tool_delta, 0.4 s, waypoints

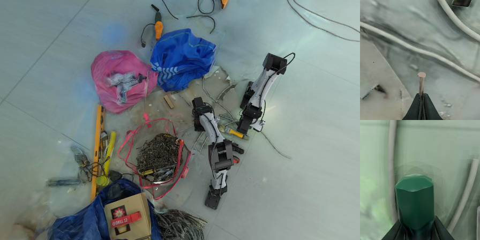R 389 1260 358, 17 99 -3, -42 5 -91, 25. L 113 1229 338, 0 100 -2, -4 -2 -100, 3. Camera 1281, 0 96 29, 100 0 0

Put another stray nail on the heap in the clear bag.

R500500500500500500475 L497490473506499500497
